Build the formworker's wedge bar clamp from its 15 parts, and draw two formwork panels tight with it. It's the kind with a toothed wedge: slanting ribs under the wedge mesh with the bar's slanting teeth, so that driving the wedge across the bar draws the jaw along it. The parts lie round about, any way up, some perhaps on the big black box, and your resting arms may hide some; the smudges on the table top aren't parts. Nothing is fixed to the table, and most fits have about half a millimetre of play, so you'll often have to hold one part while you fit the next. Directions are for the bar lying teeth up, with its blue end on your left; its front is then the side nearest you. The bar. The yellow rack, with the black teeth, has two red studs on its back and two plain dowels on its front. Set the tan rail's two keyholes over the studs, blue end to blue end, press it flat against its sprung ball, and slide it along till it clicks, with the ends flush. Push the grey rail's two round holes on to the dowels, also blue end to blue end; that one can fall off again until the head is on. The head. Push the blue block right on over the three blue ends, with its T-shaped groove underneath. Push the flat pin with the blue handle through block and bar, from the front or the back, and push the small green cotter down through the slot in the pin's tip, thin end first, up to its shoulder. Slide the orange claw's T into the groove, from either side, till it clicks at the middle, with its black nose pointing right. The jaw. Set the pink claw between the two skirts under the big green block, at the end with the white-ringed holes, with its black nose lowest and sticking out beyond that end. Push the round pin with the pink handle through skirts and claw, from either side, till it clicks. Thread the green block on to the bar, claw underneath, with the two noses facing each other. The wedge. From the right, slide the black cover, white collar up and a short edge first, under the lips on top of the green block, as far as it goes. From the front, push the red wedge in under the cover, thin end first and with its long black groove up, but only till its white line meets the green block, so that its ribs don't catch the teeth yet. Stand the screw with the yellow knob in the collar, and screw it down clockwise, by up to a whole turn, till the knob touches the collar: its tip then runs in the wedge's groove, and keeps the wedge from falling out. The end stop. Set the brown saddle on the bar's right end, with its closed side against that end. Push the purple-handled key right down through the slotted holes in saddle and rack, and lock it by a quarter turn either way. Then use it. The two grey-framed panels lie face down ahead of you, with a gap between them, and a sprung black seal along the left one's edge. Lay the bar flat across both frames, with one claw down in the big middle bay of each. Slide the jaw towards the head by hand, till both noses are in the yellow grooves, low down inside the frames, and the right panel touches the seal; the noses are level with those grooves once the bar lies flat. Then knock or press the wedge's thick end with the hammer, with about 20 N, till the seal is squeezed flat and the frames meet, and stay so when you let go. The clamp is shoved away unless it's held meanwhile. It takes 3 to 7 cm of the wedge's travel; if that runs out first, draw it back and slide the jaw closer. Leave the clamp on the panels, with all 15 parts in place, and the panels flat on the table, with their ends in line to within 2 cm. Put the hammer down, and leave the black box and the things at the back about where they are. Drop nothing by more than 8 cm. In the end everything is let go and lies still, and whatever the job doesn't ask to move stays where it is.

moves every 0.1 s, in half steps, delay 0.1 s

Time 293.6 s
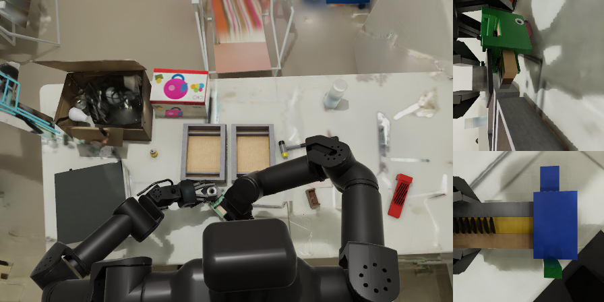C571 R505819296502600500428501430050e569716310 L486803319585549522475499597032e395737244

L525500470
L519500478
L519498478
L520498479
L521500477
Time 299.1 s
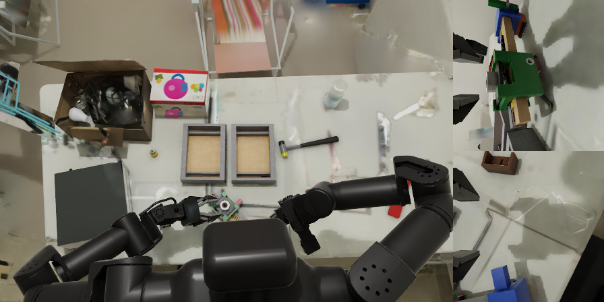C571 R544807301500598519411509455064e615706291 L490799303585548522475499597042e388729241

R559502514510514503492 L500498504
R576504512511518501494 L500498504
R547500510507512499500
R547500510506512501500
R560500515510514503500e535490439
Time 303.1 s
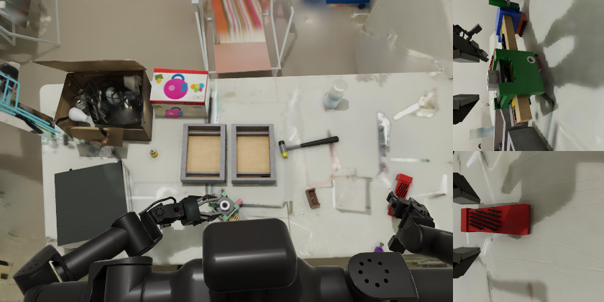C571 R648815314523579556407501536056e637693246 L490799304585548522475499597042e388729241

R514496508
R514496508504502500500
R508496507
R504496505
R502496508
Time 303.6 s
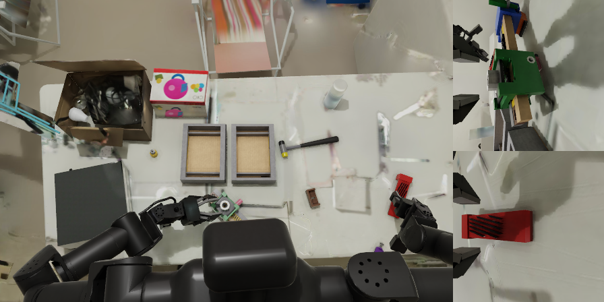C571 R651815314523579557408500538056e637694247 L490799304585548522475499597042e388729241

R502496508
R501496507
R502494505
R502494505
R503494506
R503494506
R503494506
R503494506
R503494506
R503494506
R511516522
R516538538
R511546538
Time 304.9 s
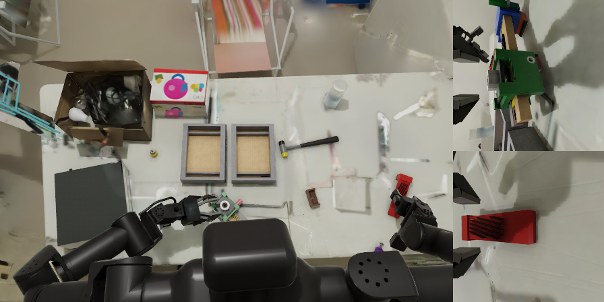C571 R652817318524578558408499539056e636695249 L490799304585548522475499597042e388729241

R512542527
R508524511499500497460
R501508503499500497460
R499502497498500499460
R499502497498498499461
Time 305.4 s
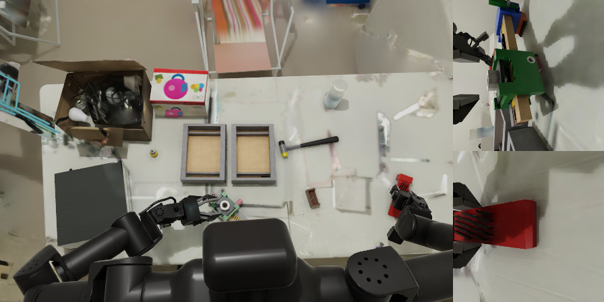C571 R654823323525578558408500539040e634701257 L490799304585548522475499597042e388729241

R499502497499500502461
R499502497499500502461
R499458497
R499412497
R506428510
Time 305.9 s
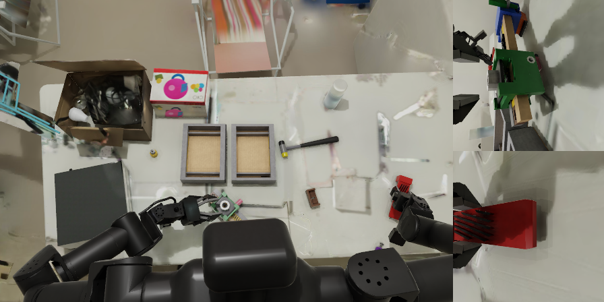C571 R653821321523579556407501537040e635699255 L490799304585548522475499597042e388729241

R499470518
R495496509
R500498504
R500498504
R500498504
R500498504
R500498504
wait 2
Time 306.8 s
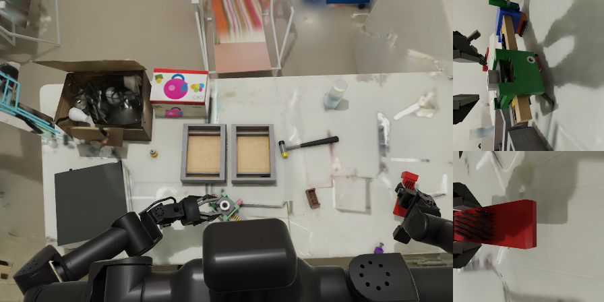C571 R654812322524579557408500538040e637694248 L490799304585548522475499597042e388729241

hold
hold
R470494500502502508490 L498498504490496497518
R441490500506504519490 L496496507482490495518
R428488499506504522490 L496496511481490494512
R455492498504502514490 L499496506489494496500
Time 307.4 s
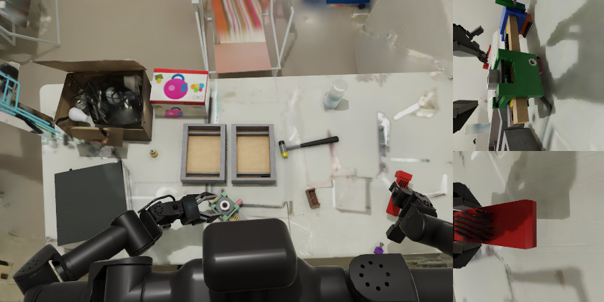C571 R646811322519579559409492540040e637693247 L489798305585548522471508595057e388729241

R455492498504502514490 L498496508488492498500
R442488498506504519490 L498496508482490495500
R426488498505504523490 L499492511481490494500
R455492498504502514490 L498498508489494496500
R454492498504502514490 L497496510489494496500
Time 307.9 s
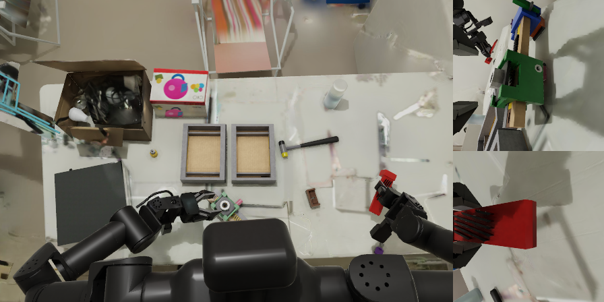C571 R632809323508578562413476542040e637692245 L489797306585547521464523590059e388730242

R438490496504504518490 L496496507482490495500
R425490496504502523490 L496494511481488494500
R455494496503502515490 L498498508489494496500
R457494495501502514490 L497498510488494498500
R439492494503504520490 L495496509481490497500
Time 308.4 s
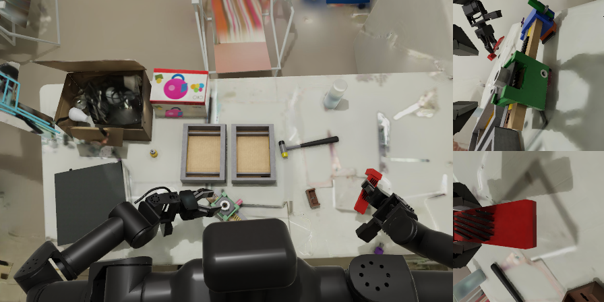C571 R618806323499576564418462543040e637692244 L489796308586546521460538583059e389730243

R425490496504504523490 L495494513481488494500
R451496494501500514490 L495498509489494496500
R451496494501500514490 L495500509488494498500
R439492494501502519490 L497496510482490495500
R421490494501502523490 L497494514481488494500
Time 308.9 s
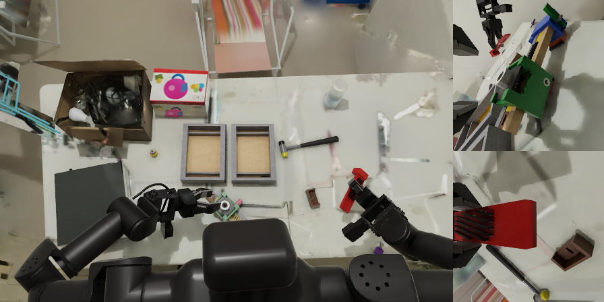C571 R606804323491574567426450544040e637693245 L488795309586546520456550574059e389731244

R451496494501500514490 L496498507488494498500
R449496493499500515490 L495498509488494498500
R438494493498502520490 L497496510482490495500
R422488496501500523490 L495496513481488494500
R453494495500500516490 L495498509488494498500
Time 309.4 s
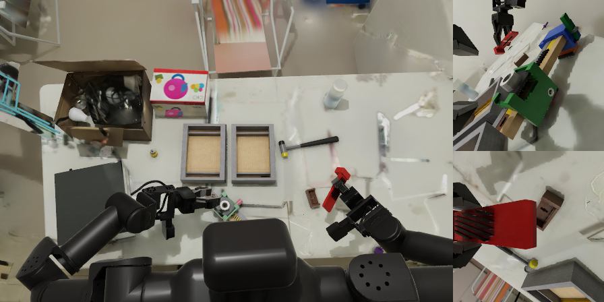C571 R589801323478570568437436545040e637694249 L488794312587545520453565560059e390732245

R451496494499500515490 L495500509488494498500
R438494493498502520490 L497496510482490495500
R420488493498500524490 L496496511480488496500
R451494494499500515490 L497498510488494498500
R452494497500500513490 L497498510489494496500
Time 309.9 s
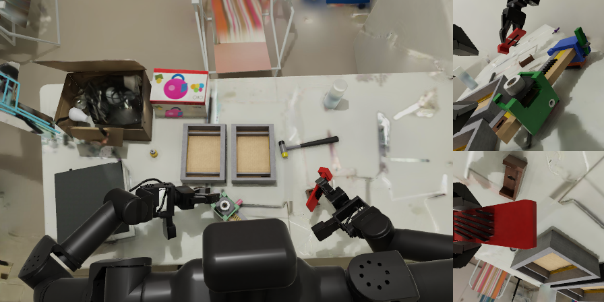C571 R575799323468566568449427546040e636697253 L487793314587545520451574546059e391733247

R438492496498502520490e494520511 L495496509482490495500
R421486495498500524490e493526512 L494498511480490496500
R452494492497500514490 L495498509488494498500
R452494492497498514490 L497498510489492496500
R437492495497500521490 L497496510482490495500
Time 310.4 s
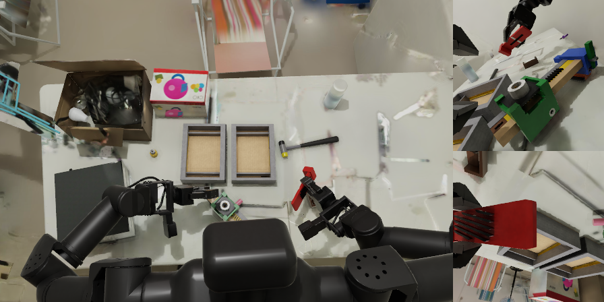C571 R561797323460561568461421548040e634701257 L487792316588544520452582531059e392734248

R421488495497500526490 L494498511478490495500
R452492497497498514490 L495498509488494498500
R452492497497498514490 L495500509488494498500
R437488498496500520490 L497496510482492495500
R422486496497498523490 L495496513480490496500
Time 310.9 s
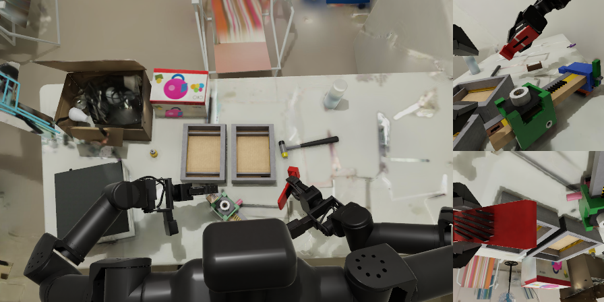C571 R547794323450556567475417550040e632705262 L486791317588543519454588514059e393735249

R451492494499498515490 L495498509488492498500
R451492494497498514490 L496500507489494496500
R438490496494500519490 L498498508481490494500
R422484496496498525490 L496498511478490495500
R454492498497498514490e488524505 L497500505488494498500
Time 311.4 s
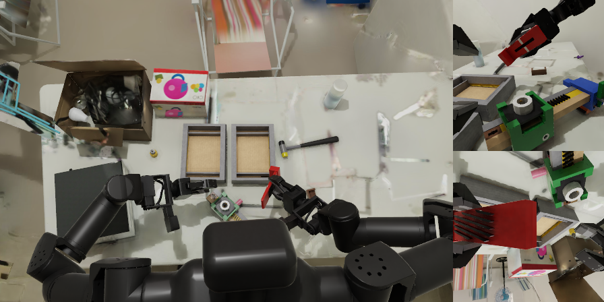C571 R531791323441548565489416553040e628711268 L485789320589542519458590496059e394736251

R455494496495498513490e487526502 L496500507488494498500
R441492495494498519490 L496498507480492496500
R423486495494498524490 L495500509478490495500
R454492498497498514490 L497502505488494498500
R452492497497498514490 L498502504488494498500
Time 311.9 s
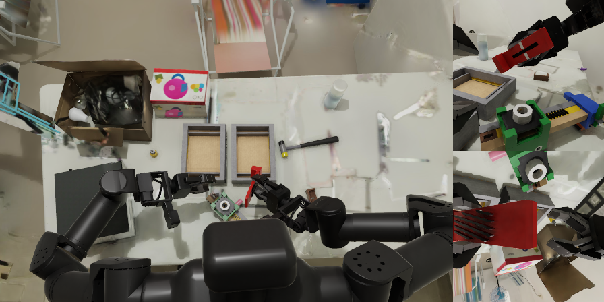C571 R517789323433542562501418557040e623718272 L485789322589542519462590480059e395736252

R440490497492498519490 L498496508481492494500
R423484495492496523490 L497498510478490495500
R455490498497498514490 L497502505488494498500
R455492496497498514490 L497502505488494498500
R445492497495498518490 L496500507481492497500
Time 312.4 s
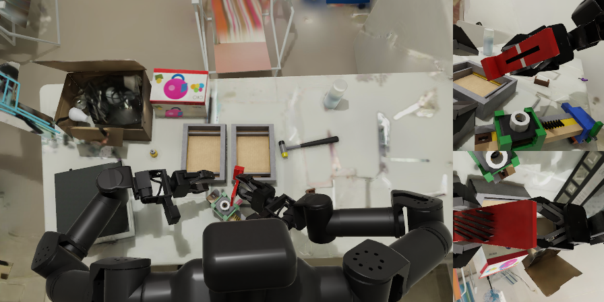C571 R504787323427535559512421560040e617724276 L484788323589541518467588465059e396737253

R439488494494496519490 L498500508481492497500
R454492498494498515490e476528498 L499502506486494497500
R474496497496500507490e488520493 L498502504494496499500
R491500495 L496500507483492498500
L494496511470488493500
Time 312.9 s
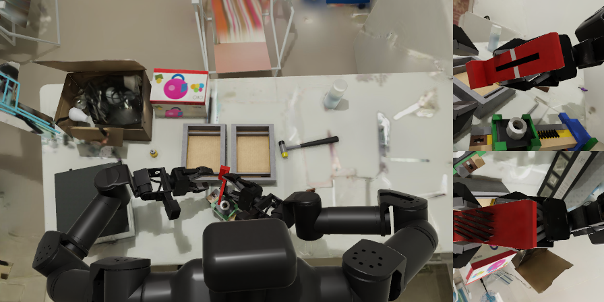C571 R493785323423528557519425564040e611730277 L484787325590541518471584454059e396737254

L504506509480492496500
L514512508491496500500
L519508503494498499500
L511506504
L510508503496498500500
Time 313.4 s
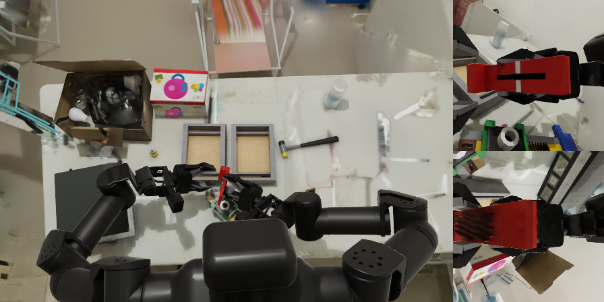C571 R493785322423529557519426564040e611730277 L486787327590540517478577440059e398738255

L511508504
L511508504496498500500
L510506503
L504506502
hold
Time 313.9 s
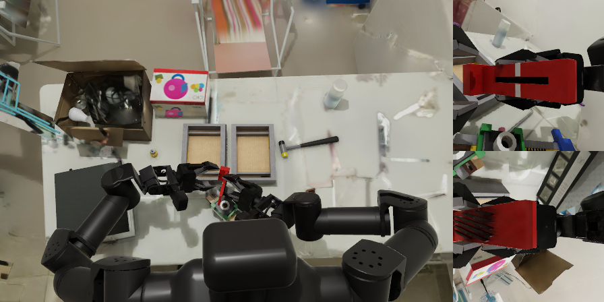C571 R493785322423529557519426564040e611730277 L489788328590540518479575437059e400740255

hold
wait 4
L513506500
L524510502498500499500
L526510503
L517508502
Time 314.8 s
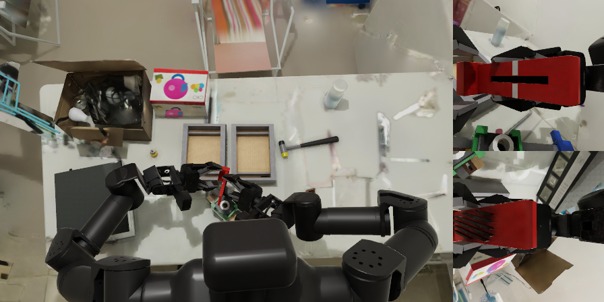C571 R493785322423529557519426564040e611730277 L492790328590539517479575437059e401741256

L514506503
L511506504
L511506504
L511506504
L511506504
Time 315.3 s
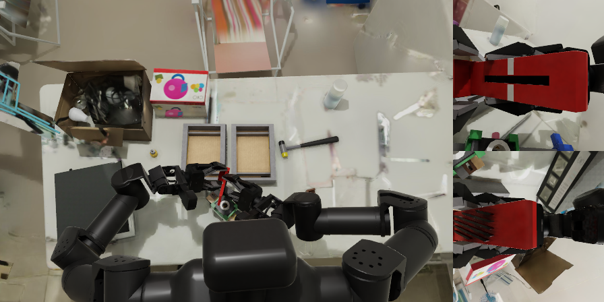C571 R493785322423529557519426564040e611730277 L496791329590540517479575437059e404743257

L508504502
L504502502501500498460
L501500503501500498460
L499500502500500500460
L499500502500500500460
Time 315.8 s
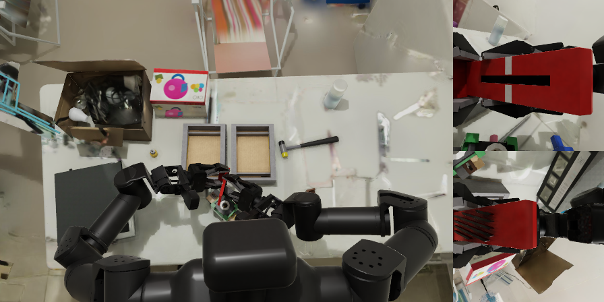C571 R493785322423529557519426564040e611730277 L497792329591539517480575437046e405744258

L499500502500500500460
L499500502500500500460
L499500502
L498500499
L498500499
hold
R500500500500500500515
R500500500500500500515
R500500500500500500513
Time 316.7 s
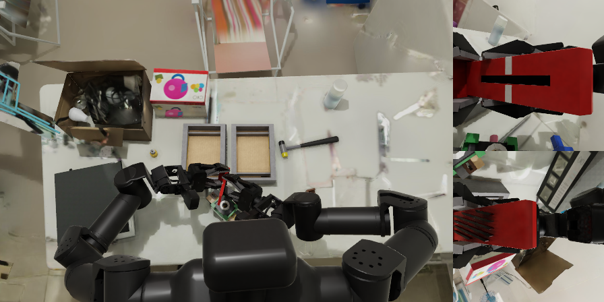C571 R493785322423528557520426564045e611730277 L497792329591539517480575437046e405744258

R504502502
hold
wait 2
R516496491
R530492482
R532494479
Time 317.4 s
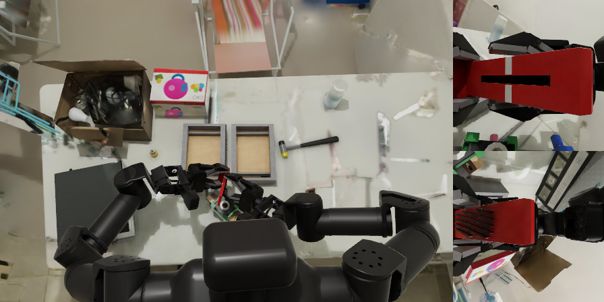C571 R494784321422528557520425564053e612729277 L497792329591539517480575437046e405744258

R517498486
R514498487
R516496488
R517498489
R515496490
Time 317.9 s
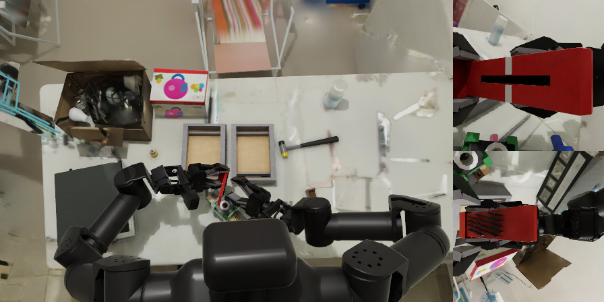C571 R499782318423528557519425564053e617726273 L497792329591539517480575437046e405744258

R512498491
R512498491
R512498491
R511500492
R507500495
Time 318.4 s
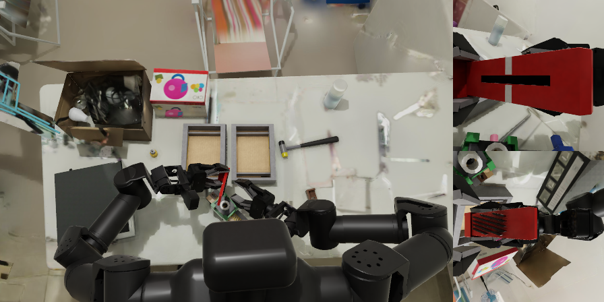C571 R502781316423528557519425564053e619724272 L497792329591539517480575437046e405744258

R504502497
hold
hold
R505514487486506501513
R510526473470512504513
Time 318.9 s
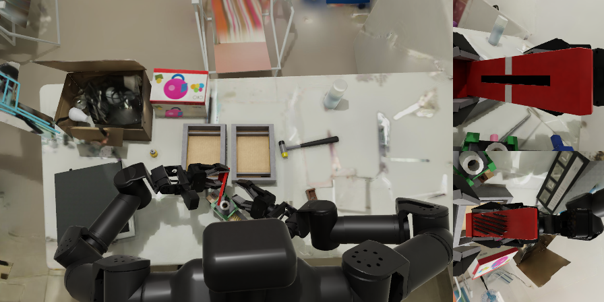C571 R503781315423528557520425564053e620724271 L497792329591539517480575437046e405744258

R513528468468516505508
R513528468469516503500
R511528467468516505500
R512528470468518505500
R513530468469518503500
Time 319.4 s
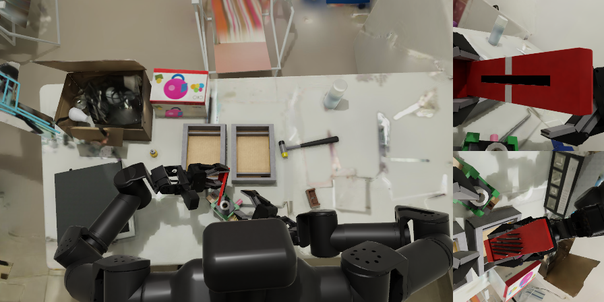C571 R506789307429543556534450580065e620726267 L497792329591539517480575437046e405744258

R512528470470518504500
R512528470470520504500
R510528469471522503500
R509528466471522503500
R509526466470522504500
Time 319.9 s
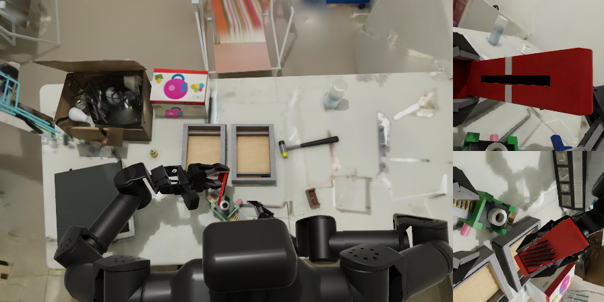C571 R509797299439556555550474582065e620728263 L497792329591539517480575437046e405744258

R503514481483512502500e498510478
R501512485487510502500e497512480
R506516481483516502500
R507518479483516502500
R501510489492508502500
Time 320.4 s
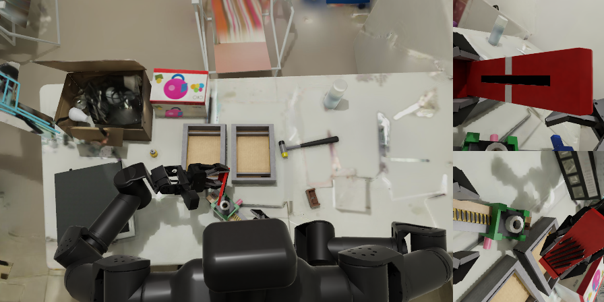C571 R511802293445565553562490577065e620731259 L497792329591539517480575437046e405744258

R502508492493506501500
R502510492490508501500
R501510489492508502500
R503508490493508501500
R503510490491508500500
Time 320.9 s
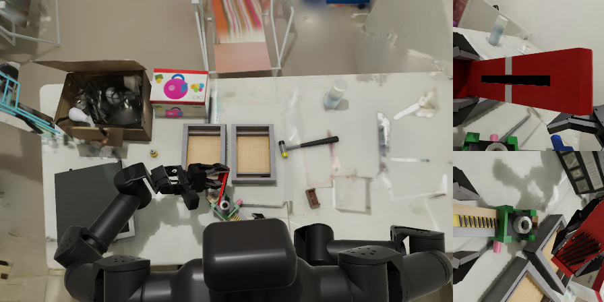C571 R512804291448568552567496574065e619732257 L497792329591539517480575437046e405744258

R502508492493508501500
R501506494495504502500
R500504496
hold
hold
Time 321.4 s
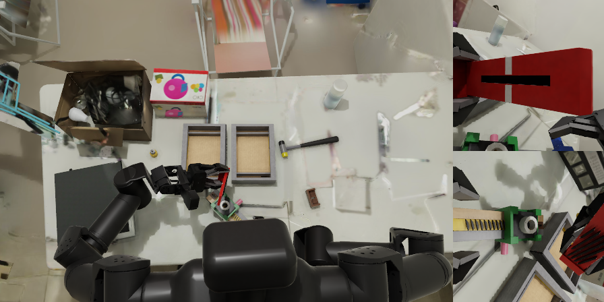C571 R512805289450570550571500571065e618733256 L497792329591539517480575437046e405744258

hold
R490518510
R481532519
R478532520
R483524518
R484518516
R487512516
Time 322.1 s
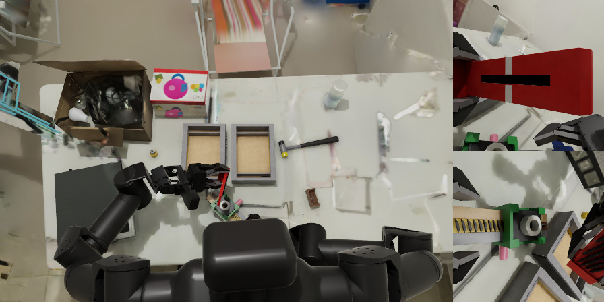C571 R509812292450571550571500571065e614737257 L497792329591539517480575437046e405744258

R489510512
R492508511
R490508510
R492508511
R493506510
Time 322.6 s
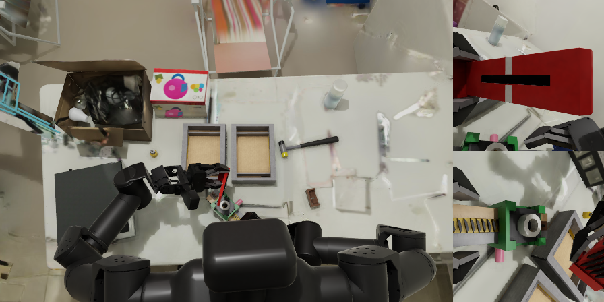C571 R506815294450570550571500571065e611740258 L497792329591539517480575437046e405744258

R493506510
R493502508500500500460
R495500504500500500460
R498498504500498500460
R498498504500500500460
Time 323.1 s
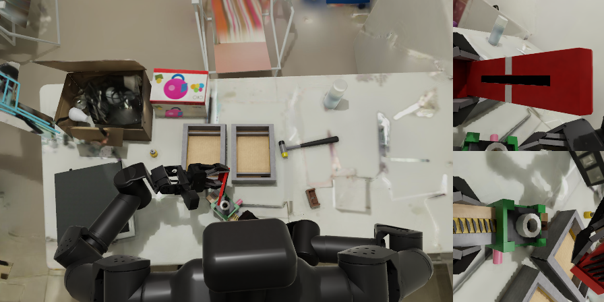C571 R505817295450571550571500571050e610741259 L497792329591539517480575437046e405744258

R499498502500500500460
R499498502502500501460
hold
hold
hold
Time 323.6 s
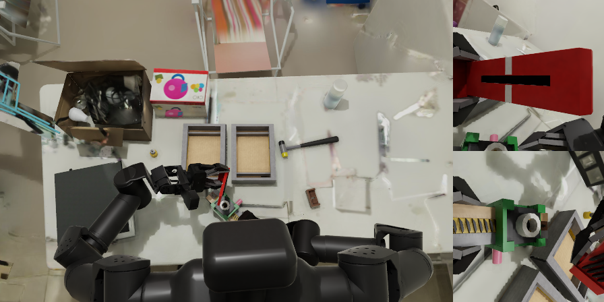C571 R505817295450570550571500571050e610741259 L497792329591539517480575437046e405744258

hold
L507502504510508510490
L513502505522518519490
L519494506526520519490
L520494504526522519490
L523496503523522520490
L524496506523522520490
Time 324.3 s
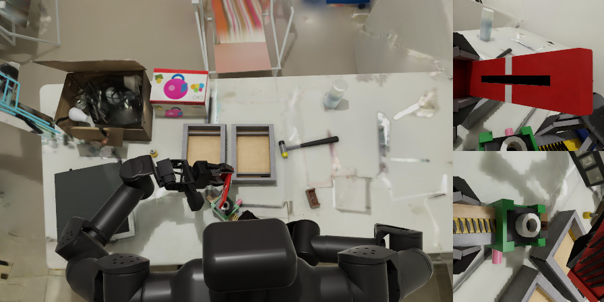C571 R505816295450570550571500571050e610741259 L500793330585551512458580457046e406743263

L527496505526522519490
L527496508526522519490
L530494507523522520490
L532494508525520521490
L535496507526522519490
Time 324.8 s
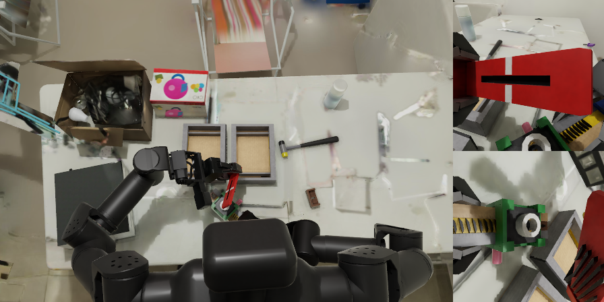C571 R505816295450570550571500571050e610741259 L505793332577563510439577482046e409742270

L535496507524522518490
L534496509525522521490
L535496507525522521490
L537496507525522521490
L535496507525522521490
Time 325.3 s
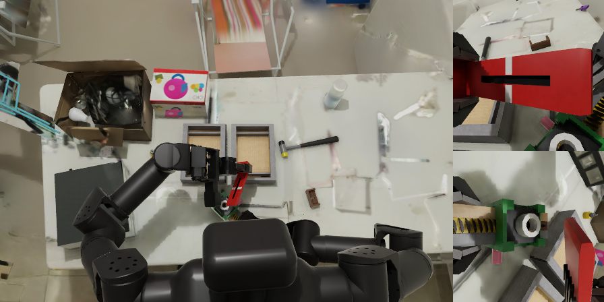C571 R505816295449570550571500571050e610741259 L513794334565575513424563514046e416740279

L535496507523522520490
L532500508525522521490
L530506507525522521490
L528510506525522521490
L527516505525522521490
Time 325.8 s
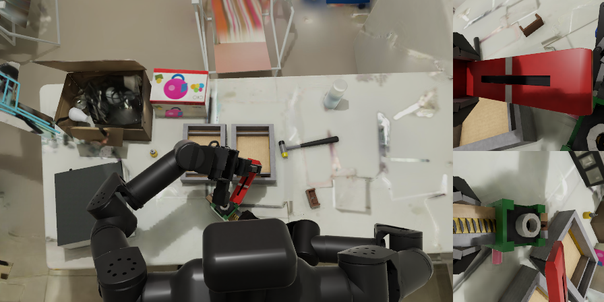C571 R505816295449570550571500571050e610741259 L521794337552583520419541542046e425738287

L525522504525522521490
L520530504523522521490
L519534503523520521490
L518536505524520522490
L518534501522520519490
